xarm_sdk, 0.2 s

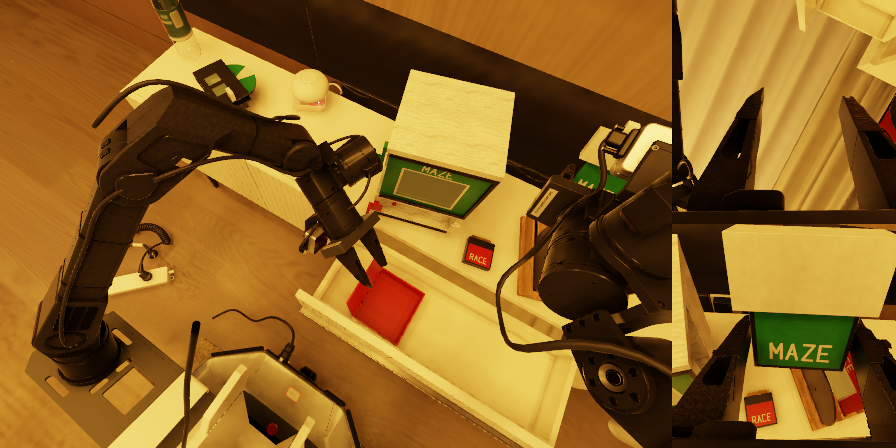R 503 -192 596, 93 -9 -35, -4 -99 14, 56. L 322 -19 415, -30 -83 -46, 91 -9 -42, 44. Camera 183 -33 919, 32 21 -92, 54 -84 0
right.set_servo_cartesian([503.0, -192.5, 596.0, 158.0, -67.6, 17.9])
right.set_gripper_position(471)
left.set_servo_cartesian([322.3, -18.9, 414.7, -138.2, 51.5, 119.3])
left.set_gripper_position(371)

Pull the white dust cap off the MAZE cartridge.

right.set_servo_cartesian([504.0, -192.5, 598.3, 158.8, -68.1, 17.1])
right.set_gripper_position(123)
left.set_servo_cartesian([320.6, -20.8, 411.2, -137.5, 50.9, 119.7])
left.set_gripper_position(368)
